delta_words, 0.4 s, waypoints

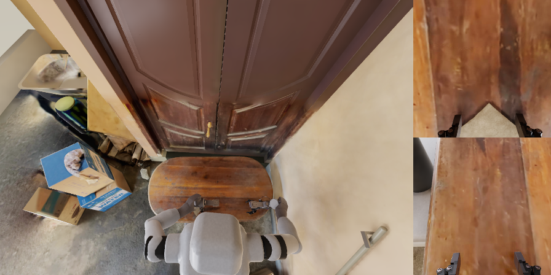R 321 1472 167, -64 77 -1, -1 0 100, 70. L -45 1503 184, 9 100 1, 1 1 -100, 70. Camera 1519, -1 88 48, 100 1 0

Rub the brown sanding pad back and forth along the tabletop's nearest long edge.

R tipaway 0 L left 64 near 5 tipaway 0
